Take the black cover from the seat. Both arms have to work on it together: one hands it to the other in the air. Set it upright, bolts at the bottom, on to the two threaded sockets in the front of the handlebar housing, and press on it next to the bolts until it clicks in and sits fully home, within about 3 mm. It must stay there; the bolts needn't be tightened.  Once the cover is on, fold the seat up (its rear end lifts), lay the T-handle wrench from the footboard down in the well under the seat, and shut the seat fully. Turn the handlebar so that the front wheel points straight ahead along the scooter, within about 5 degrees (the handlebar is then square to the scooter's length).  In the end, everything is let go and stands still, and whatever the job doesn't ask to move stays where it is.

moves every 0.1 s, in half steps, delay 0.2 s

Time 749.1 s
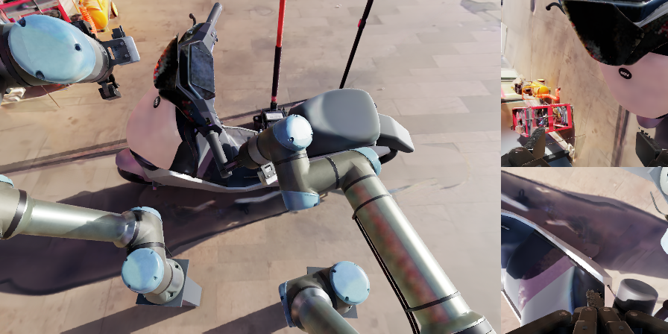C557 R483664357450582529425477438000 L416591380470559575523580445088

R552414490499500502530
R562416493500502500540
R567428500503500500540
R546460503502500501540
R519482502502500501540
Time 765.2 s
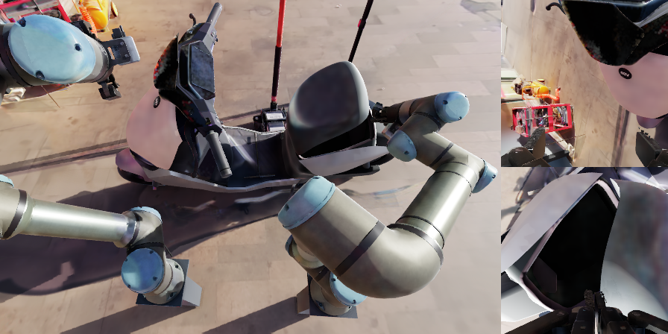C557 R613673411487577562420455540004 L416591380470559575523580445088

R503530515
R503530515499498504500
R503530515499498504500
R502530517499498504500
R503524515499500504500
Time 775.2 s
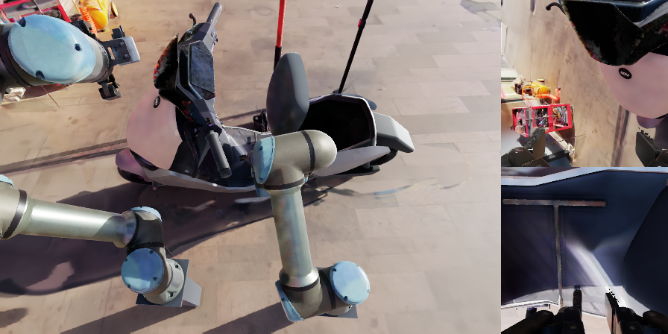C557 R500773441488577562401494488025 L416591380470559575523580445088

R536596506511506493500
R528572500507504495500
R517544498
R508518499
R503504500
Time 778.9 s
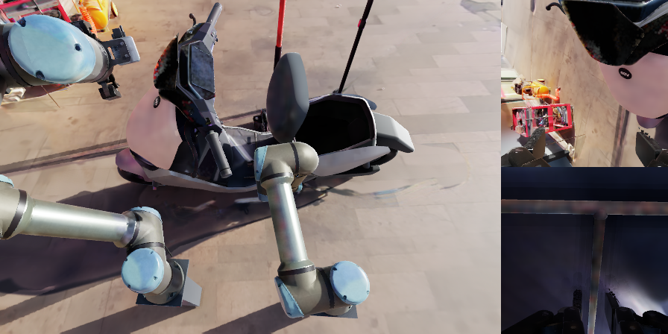C557 R509812462494572569400500492025 L416591380470559575523580445088

R500506500
R500500500
hold
R501498498
hold
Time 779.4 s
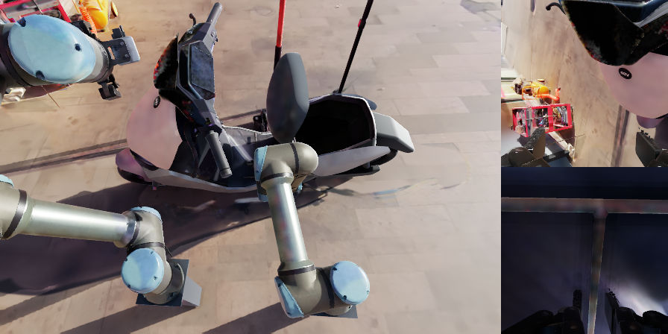C557 R509813463494572569400500492025 L416591380470559575523580445088

hold
hold
R499498502500500500475
R500498500500500500475
R500498500500500500476
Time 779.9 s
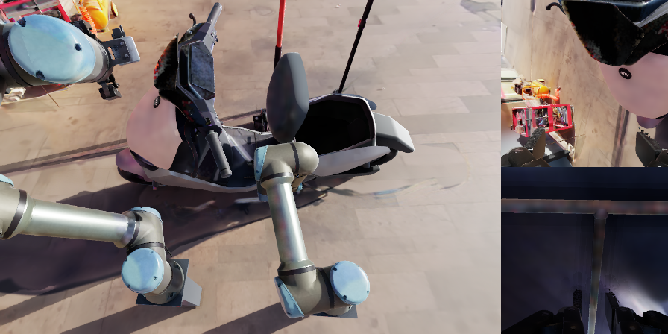C557 R509812462494572569400500492025 L416591380470559575523580445088

R500498500502500501493
R499498502502500501493
R500500500500500500493
hold
hold
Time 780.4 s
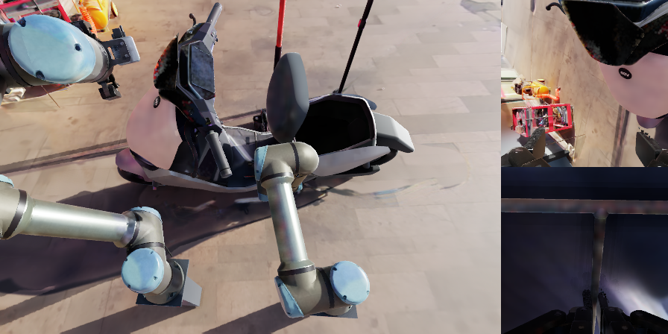C557 R509812463494572569400500492008 L416591380470559575523580445088

hold
hold
R500486497
R499472494
R497442475
R494424459
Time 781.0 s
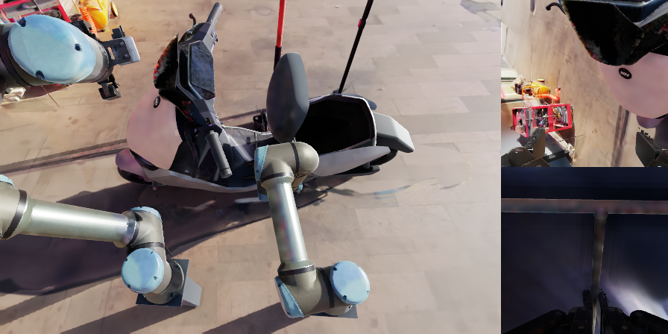C557 R509811462494572569400500492008 L416591380470559575523580445088

R494412437
R495414427
R497414418
R497412418
R498410416
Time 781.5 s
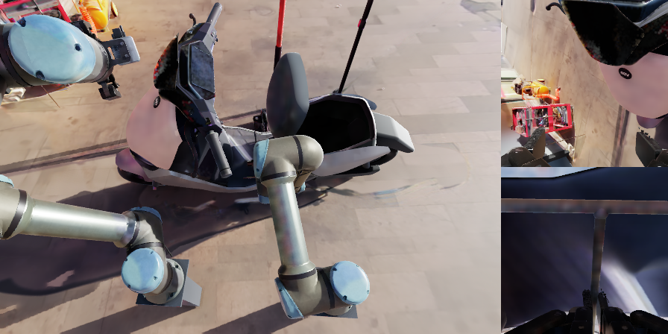C557 R509795450494572569400500492008 L416591380470559575523580445088

R498410413
R499408415
R502410414
R502442446
R500474477
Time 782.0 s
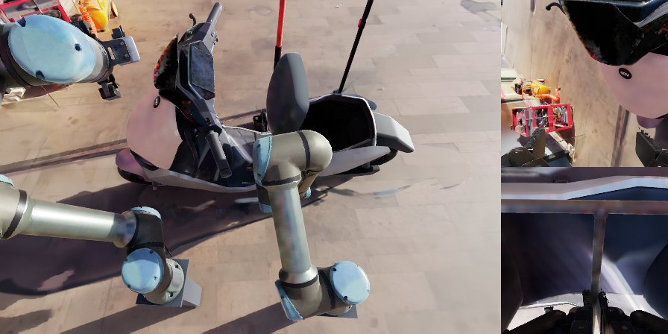C557 R508774431494572569400500492008 L416591380470559575523580445088

hold
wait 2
R503502493497502500493
R514504470489506501493
R527506434476512504493
R541508394462520506493
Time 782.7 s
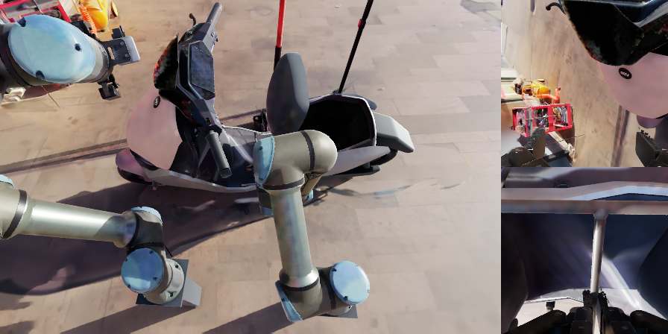C557 R509770424495574567400500493008 L416591380470559575523580445088

R551510359454526507493
R559512327448530507493
R561512305447532506493
R559510291446532503493
R552508294450532501493
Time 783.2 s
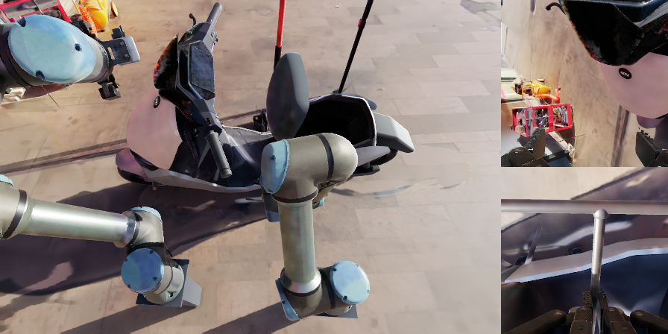C557 R519772396501591542401496511008 L416591380470559575523580445088

R546506311457528499493
R534506348467522499493
R522502402478514498493
R509502456490506500493
R502500488
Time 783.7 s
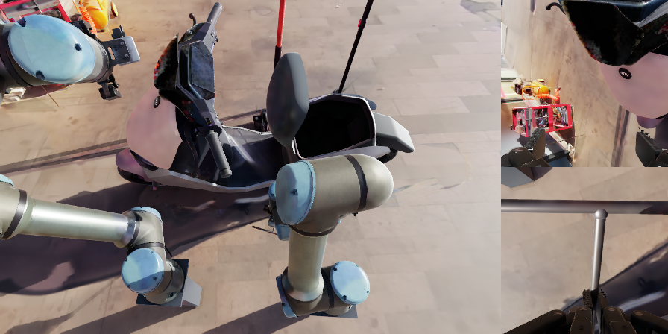C557 R529774355506599508405503532008 L416591380470559575523580445088

hold
hold
hold
R509492515503508500493
R535466556507526501493
R576424610513552500493
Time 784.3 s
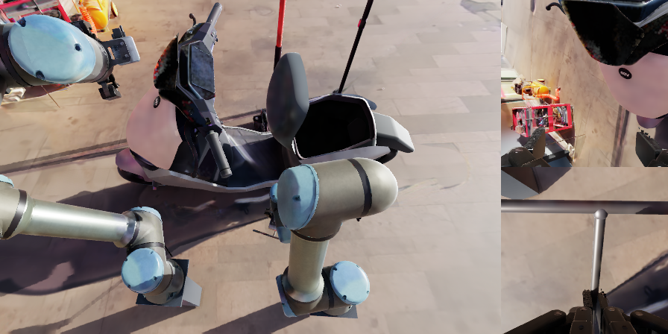C557 R530774352506600505406504534008 L416591380470559575523580445088

R623378647517574501493
R665340652523590500493
R697310632526598500493
R708296592526596500493
R695302551522586498493
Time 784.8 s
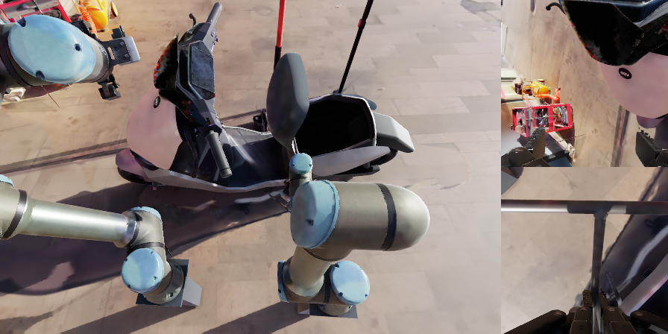C557 R554751377510599513433497575008 L416591380470559575523580445088

R657334515518570499493
R601390499511546499493
R545450495506520499493
R511488499
hold
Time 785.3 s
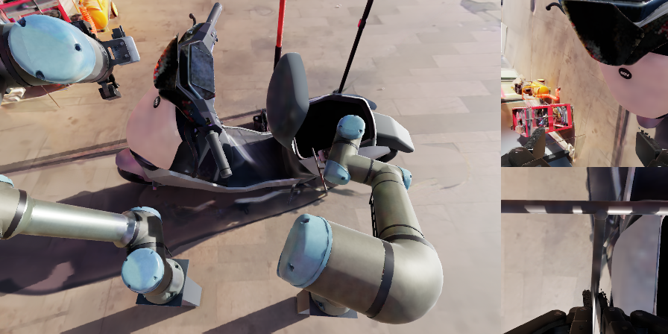C557 R589715385520596519483485597008 L416591380470559575523580445088

hold
hold
R501492524
R505474583504494501493
R505454663509488502493
R499450722513482503493
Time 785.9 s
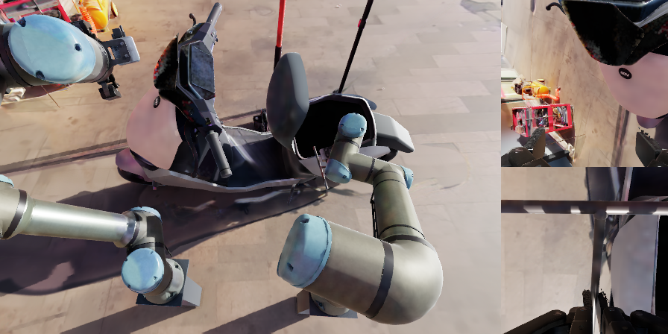C557 R590713388521596519483484597008 L416591380470559575523580445088

R487460741513482503493
R478478713513484503493
R479492647509490502493
R488498570504496501493
R496500517
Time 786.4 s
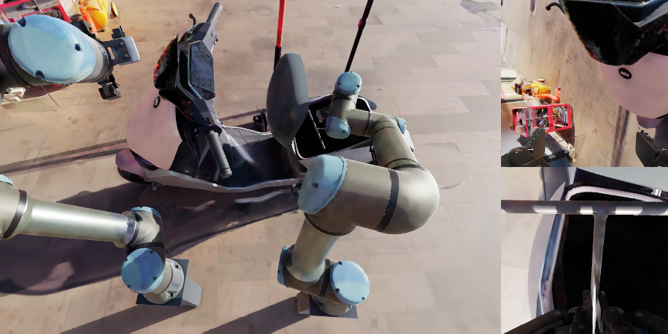C557 R588705433516594530472475593008 L416591380470559575523580445088

hold
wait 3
R500514513499502502493
R499552543497508507493
R495608580494516513493
R490656602491522518493
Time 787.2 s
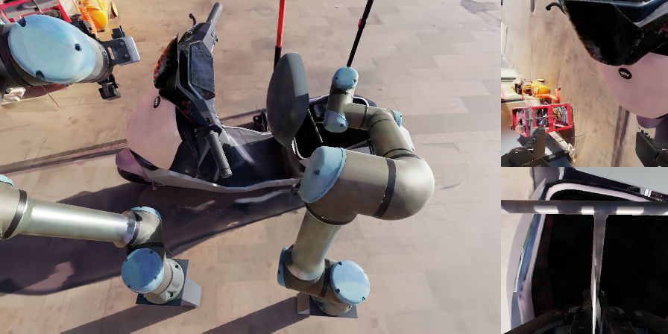C557 R588706440515594530472475593008 L416591380470559575523580445088

R486678601491524518493
R485668586490522515493
R488620554494516511493
R493558525496508505492
R498514506
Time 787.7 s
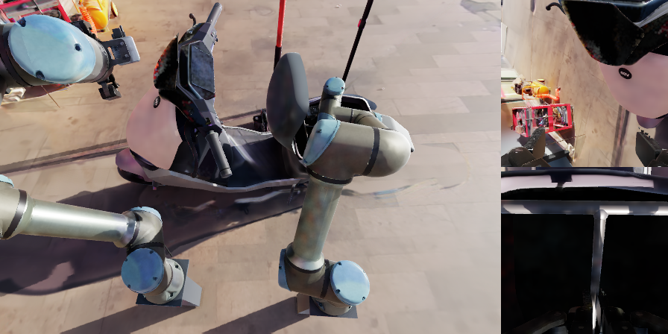C557 R585740460508597522491478597008 L416591380470559575523580445088

hold
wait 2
R498514503
R498526506
R499534507
R501522506
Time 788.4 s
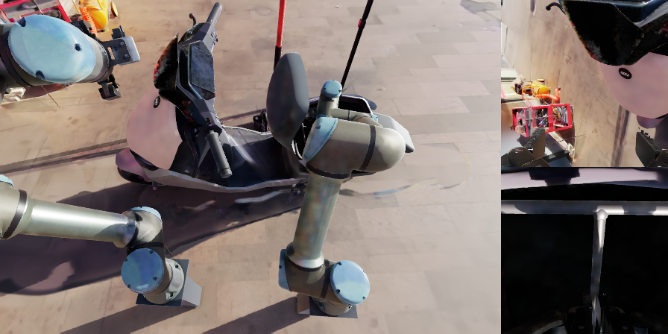C557 R585745462507597521493479598008 L416591380470559575523580445088

R501522506
R499524507
R499532507
R499532507
R501528506
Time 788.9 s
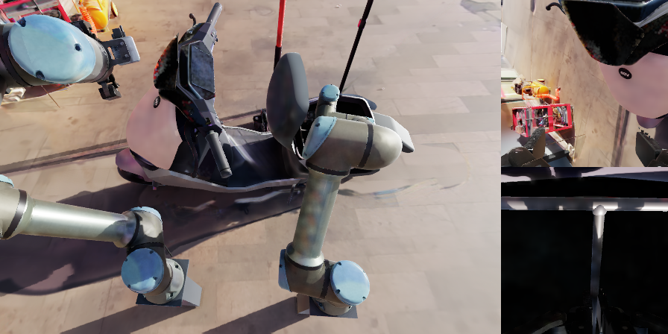C557 R585751463507597521493479598008 L416591380470559575523580445088

R499526504
R498522506
R498524506
R499522507
R501520506
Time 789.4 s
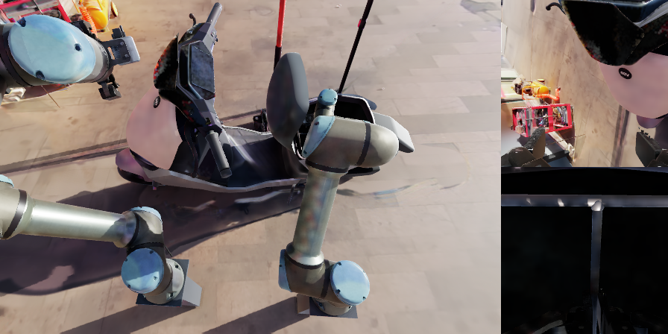C557 R584757464507597521493479598008 L416591380470559575523580445088

R501516506
R500514503
R500512503
R500512503
R500512503
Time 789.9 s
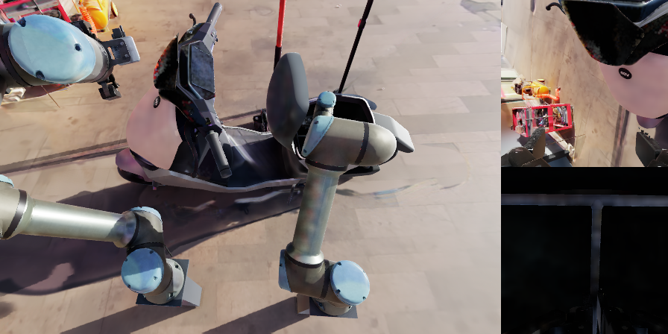C557 R585761465507597521493479598008 L416591380470559575523580445088

R499510504
R498510503
R499510502
R499508502
R500508503
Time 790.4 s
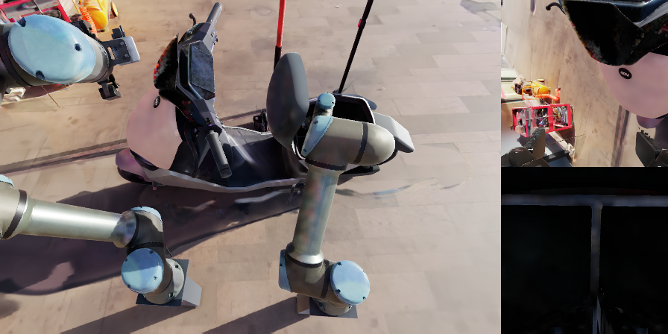C557 R584764466507597521493479598008 L416591380470559575523580445088

R500508503
R500506503
hold
R500504500
R500504500
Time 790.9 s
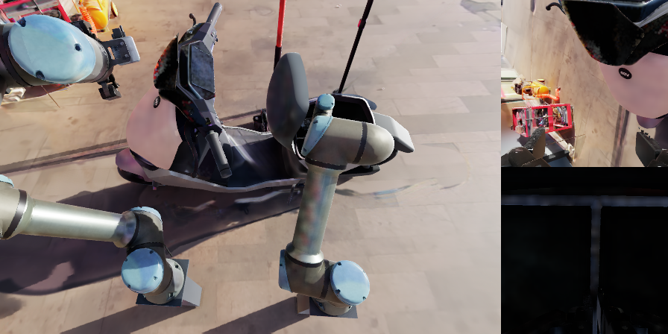C557 R584765466507597521493479598008 L416591380470559575523580445088

R499506502
R500506500
R499508502
R500506503
R499506502
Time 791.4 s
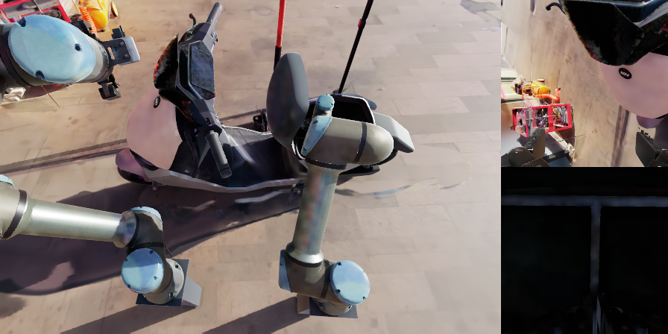C557 R584766466507597521493479598008 L416591380470559575523580445088

R500504500
R500504500
R500504500500500500515
R500502500500500500515
R500500500500500500515
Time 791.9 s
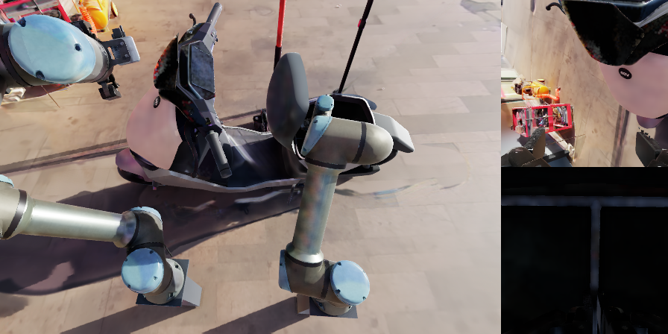C557 R584767467507597521493479598008 L416591380470559575523580445088

hold
hold
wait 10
R504482495
R505464491
R510428485
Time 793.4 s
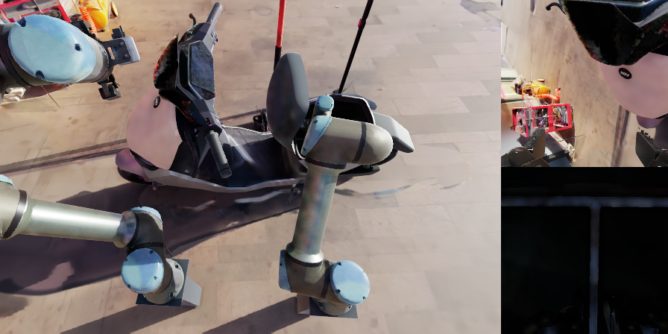C557 R584767466507597521493479598023 L416591380470559575523580445088

R513406480
R516384477
R516380474
R516378474500500500508
R516380474500500500508
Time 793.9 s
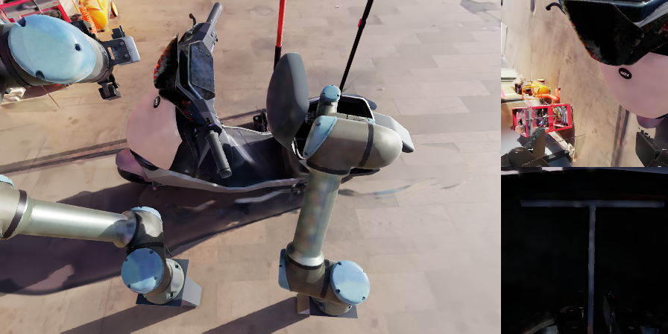C557 R586749463507597521493479598023 L416591380470559575523580445088

R516378474500500500532
R516376477502500501525
R516374477502500501540
R516376477502500501535
R516380477501500498531
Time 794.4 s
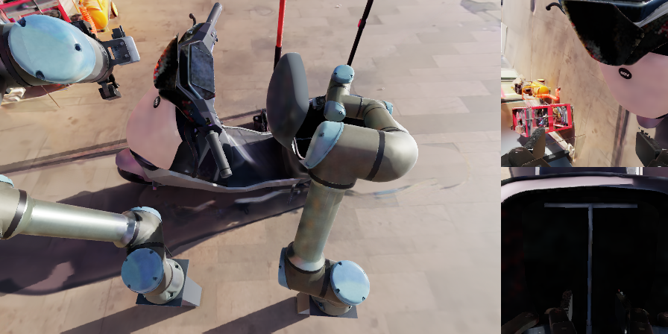C557 R590722457507598521493480598051 L416591380470559575523580445088

R516386477501500498518
R511428486501500498507
R507468495
hold
hold
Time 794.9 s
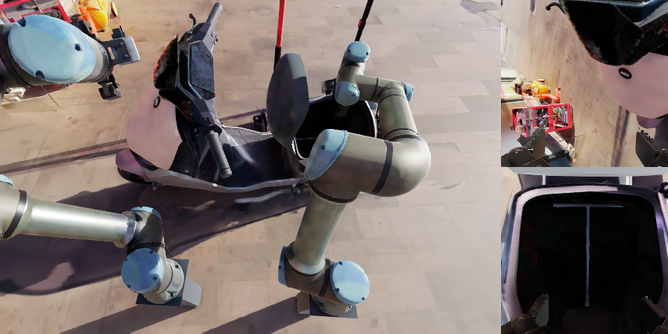C557 R592699452507597521493479598088 L416591380470559575523580445088

hold
R473390527520486485500
R410174551556462455500
R414198544552464460500
R412212514549470465500
R464384497520488485500
R468406498516492487500
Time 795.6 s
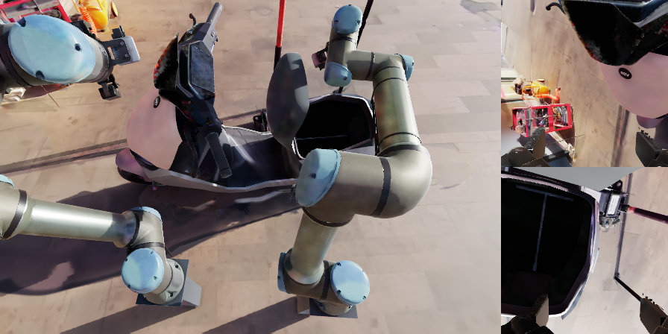C557 R581657459519586548470459586088 L416591380470559575523580445088

R500498497
hold
hold
hold
hold
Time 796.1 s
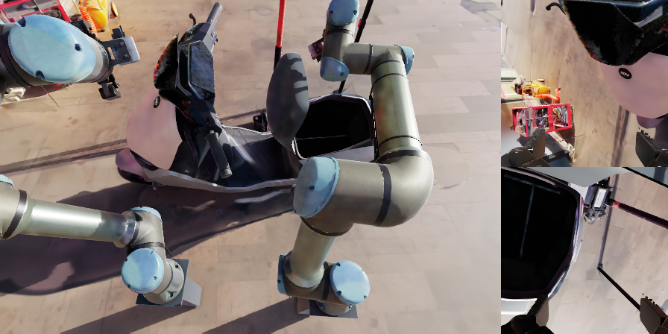C557 R576644459523580555464454581088 L416591380470559575523580445088

R462486490500490497500
R369456459499466489500
R264418411500436477500
R317438425501450483500
R311434400503444480500
R323438389503444480500
R314436377505440478500
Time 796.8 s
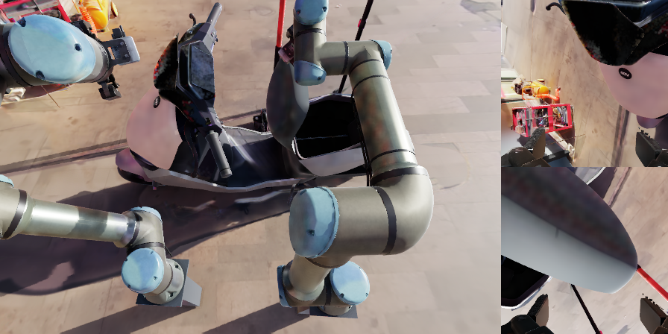C557 R544632447513578561437459566088 L416591380470559575523580445088

R419470438502472488500
R480496484500494497500
hold
hold
hold
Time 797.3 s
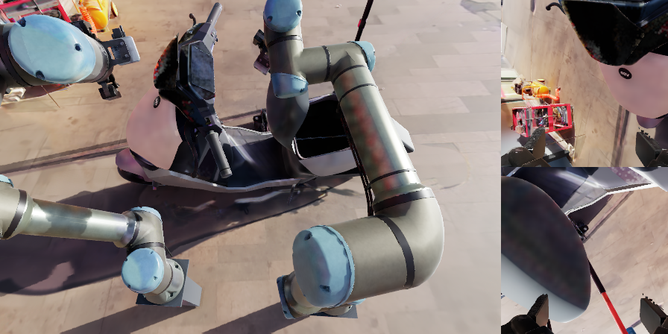C557 R520623431504576564418466545088 L416591380470559575523580445088

hold
R497520500499500494500
R493566502498502483500
R486626499498504468500
R480666487499504456500
R480670471500504452500
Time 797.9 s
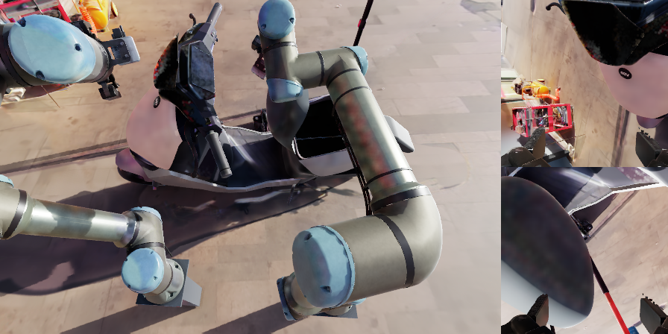C557 R519633431512576564416474547088 L416591380470559575523580445088

R483644461501502457500
R491594467501502470500
R497544482501500486500
R501512496
hold
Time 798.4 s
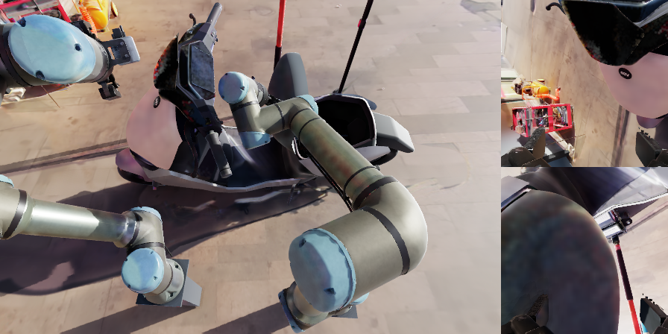C557 R515660425533569564413497548088 L416591380470559575523580445088

hold
hold
R512504502
R523506503
R523504503
R523500500
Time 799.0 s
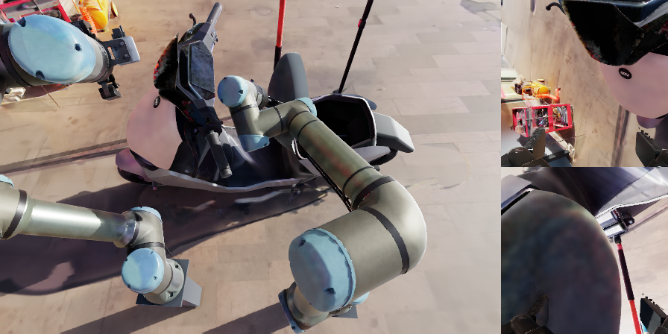C557 R516661425534569564412498548088 L416591380470559575523580445088

R524498502500500503500
R533496501
R534494502499500504500
R536494500
R536492500499500504500
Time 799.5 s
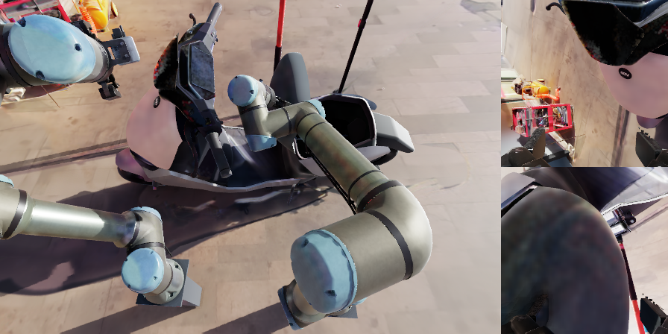C557 R523661425533569564412497548087 L416591380470559575523580445088

R536494500
R534492502501500506500
R534494502
R534494502501500506500
R534496502
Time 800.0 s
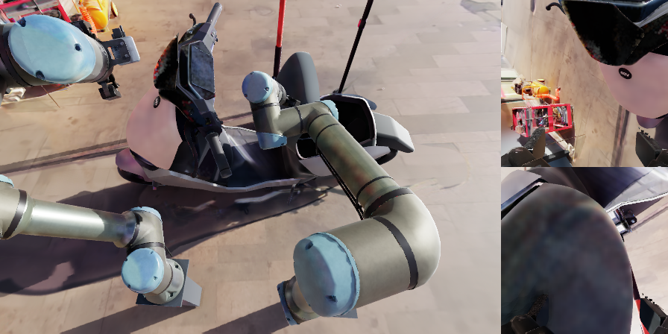C557 R529660426530571564412494548087 L416591380470559575523580445088

R534496502499498504500
R534496502
R534496502499498504500
R533498501
R534498502502500504500
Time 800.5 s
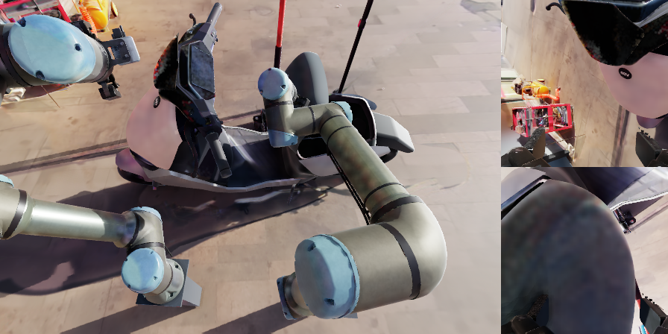C557 R537659426527572564412492547087 L416591380470559575523580445088

R534498502500500503500
R536498503499500504500
R534500502
R534500502501500506500
R533502501
